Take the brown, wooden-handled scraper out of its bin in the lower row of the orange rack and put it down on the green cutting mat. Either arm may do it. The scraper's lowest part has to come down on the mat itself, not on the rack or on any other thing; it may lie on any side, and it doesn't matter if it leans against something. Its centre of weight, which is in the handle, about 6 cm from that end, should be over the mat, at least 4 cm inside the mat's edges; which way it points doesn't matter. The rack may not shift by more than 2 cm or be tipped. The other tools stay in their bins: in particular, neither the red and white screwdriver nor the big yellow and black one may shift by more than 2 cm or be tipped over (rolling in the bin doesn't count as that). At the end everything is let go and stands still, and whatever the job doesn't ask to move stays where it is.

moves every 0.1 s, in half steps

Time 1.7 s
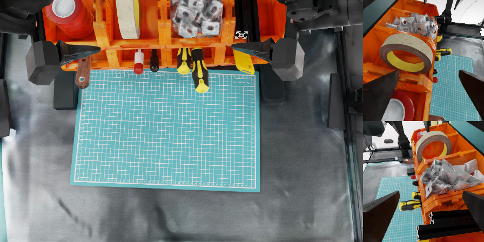C579 R522617312416553513514497599087 L468617311580558516521499402086

L498502498510508502467
L497502493520516504467
L494504489531526507481
L493506486537532508500
L491508484543538511500
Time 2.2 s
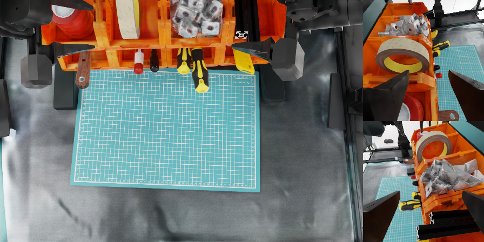C579 R522617312416553513514497599086 L467618309579559514500522402054

L492510480546540512500
L491512477550542515500
L491514477550542517500
L491518477549544521500
L491520476548544525500
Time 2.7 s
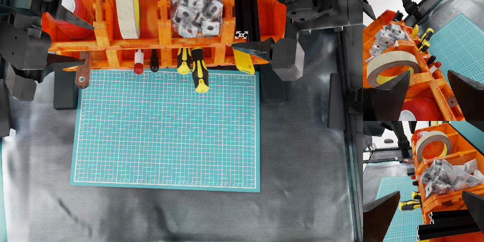C579 R522617312416553513514497599086 L465622302574567508459554427053

L489528475545542530500
L489532477540542533500
L486540481534536540500
L485542482530532541500
L485544484527528545500
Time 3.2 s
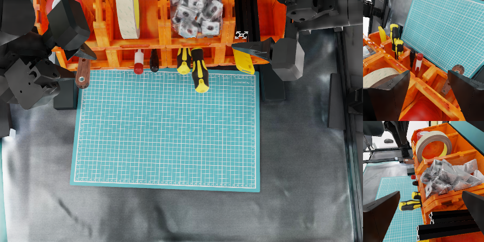C579 R522617312416553513514497599086 L461631296552585509422551464053

L484546488527524545500
L484546490527522543500
L485544495526520540500
L487540495522518538500
L489534495521516533500
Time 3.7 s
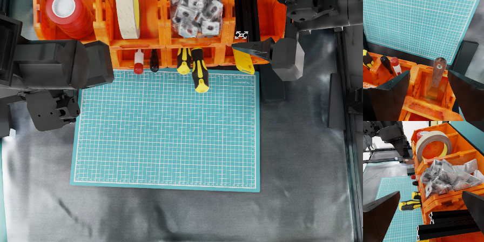C579 R522617312416553513514497599086 L458642294522595522404525489053

L490528498519512527500
L494522499516510522500
L496512499508506512500
hold
hold
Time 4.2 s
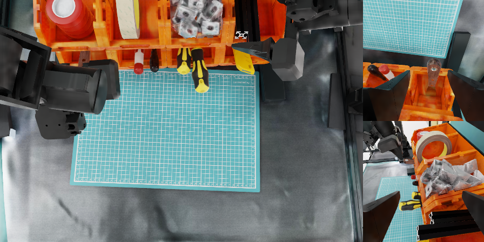C579 R522617312416553513514497599086 L456646294512595529401513497053

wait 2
L499512506501498504500
L495524513502498509500
L494536519503498513500
L495540523503498513500
L497538522502498511500
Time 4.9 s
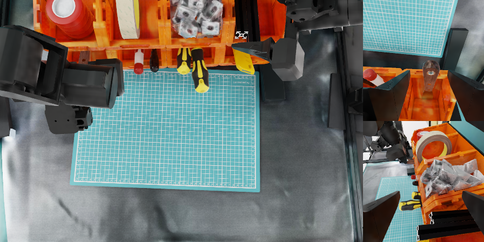C579 R522617312416553513514497599086 L455653298503595531400505495053

L498532520502498509500
L499522512501500506500
L500514508
L501506504
hold
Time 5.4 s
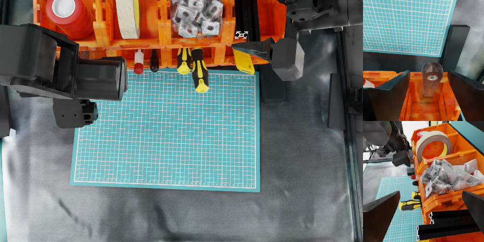C579 R522617312416553513514497599086 L455657300500595531400502495053

hold
hold
L500500500502500500460
L498500500502500502460
L500500500500498500461
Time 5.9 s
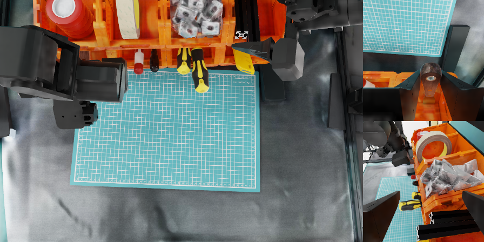C579 R522617312416553513514497599086 L455657300500595532400501495023

L500500500500500500477
L500500500500500500478
L500500500500500500478
L496494483500504498490
L491490465501508496490
L488484444502512492490
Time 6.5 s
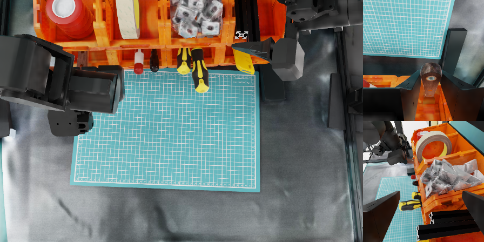C579 R522617312416553513514497599086 L454656296502595532400503499023

L483480435502514490490
L480476422503516488490
L478476415503518488490
L474478412503520488490
L470478412503520488490
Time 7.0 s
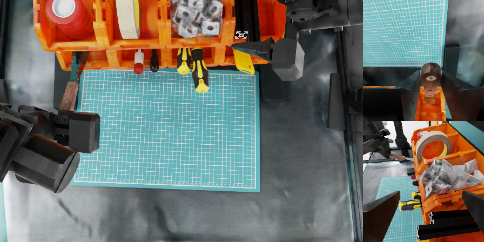C579 R522617312416553513514497599086 L448650275516593533402512515023

L471480416500520490490
L474482421500522492490
L483490435499522496490
L490496445498520498490
L498498471498512498490
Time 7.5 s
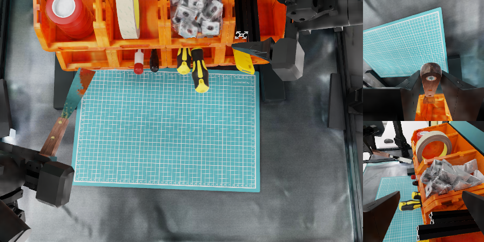C579 R522617312416553513514497599086 L443648259526592529406517531023

L500498490
hold
hold
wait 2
L506516501502508500490
L514534503504516501490
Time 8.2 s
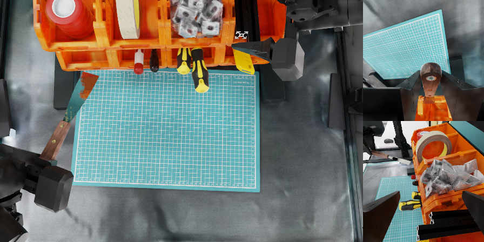C579 R522617312416553513514497599086 L444649258528592528408517535023

L523554507505526503490
L528564510507532504490
L532576515510538502490
L532582513512542501490
L533586515512544501490
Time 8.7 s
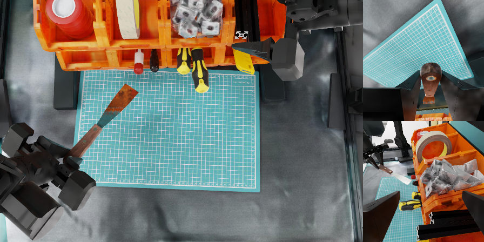C579 R522617312416553513514497599086 L450668262534591525423511563022

L535588516514544501490
L535588516516544500490
L533584515517542498490
L530576515515538497490
L528570514515536497490
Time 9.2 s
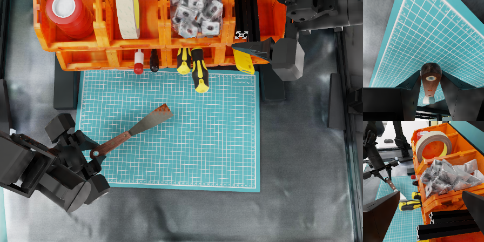C579 R522617312416553513514497599086 L457689266542588522451502587022

L524556511513530497490
L521544509511526496490
L513526507507516497490
L507518506504508499490
L503508503
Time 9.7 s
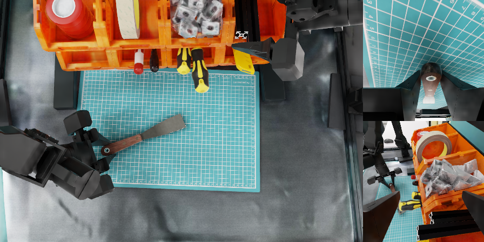C579 R522617312416553513514497599086 L461697268547586520465497594022

hold
hold
hold
L498500500500500500525
L498498500500500500525
L500496500500500500524
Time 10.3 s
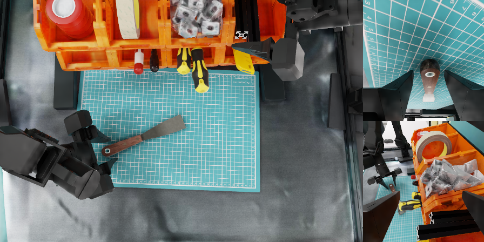C579 R522617312416553513514497599086 L460697268547586520465497594046

L500494500
L498476500
L494462499
L493438496
L489422495
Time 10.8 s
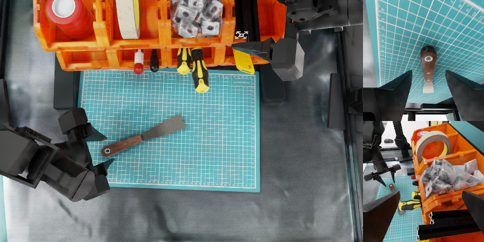C579 R522617312416553513514497599086 L460688267547586520466497594047

L489418495
L488426497
L493446496
L494462499
L498482500
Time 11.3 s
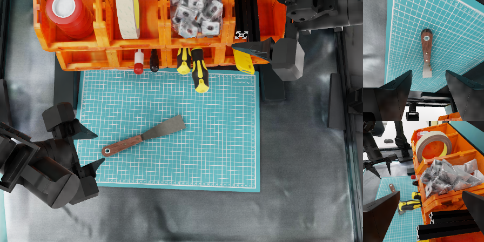C579 R522617312416553513514497599086 L458674266547586520466497594047

L498494500
hold
hold
hold
hold
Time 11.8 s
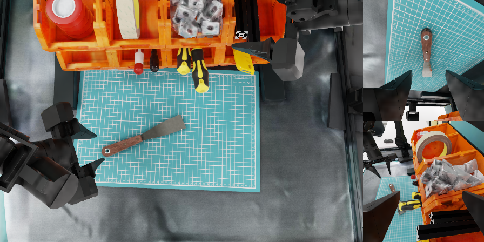C579 R522617312416553513514497599086 L458673266547586520466497594047

hold
hold
hold
hold
hold
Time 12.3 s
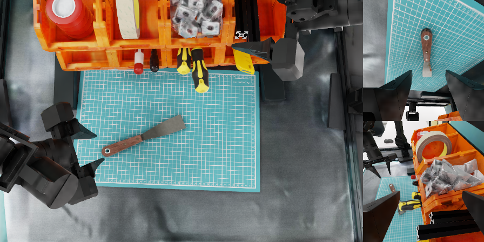C579 R522617312416553513514497599086 L458673266547586520466497594047

hold
hold
hold
hold
hold
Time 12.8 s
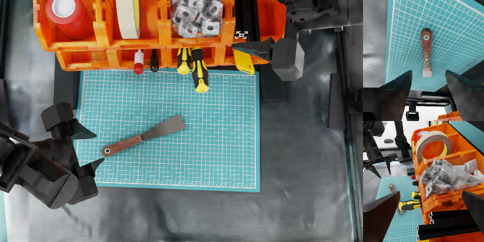C579 R522617312416553513514497599086 L458673266547586520466497594047

done
